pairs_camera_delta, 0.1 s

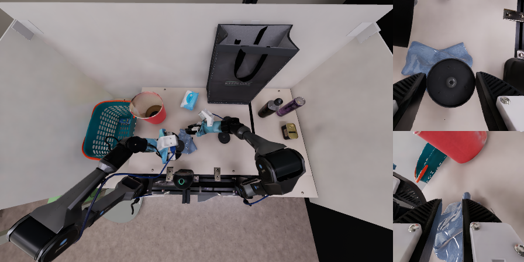R -44 -11 628, -89 6 44, 38 -43 82, 29. L -102 81 593, 55 14 82, 17 95 -28, 71. Camera 690, 0 -28 -96

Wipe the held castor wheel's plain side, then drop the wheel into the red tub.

R: position x=+6 y=+4 z=+10 rotation rx=-0.4 ry=+0.9 rz=+0.0 grip=-1 | L: position x=-3 y=+5 z=+8 rotation rx=-0.7 ry=-1.2 rz=+0.8 grip=-16
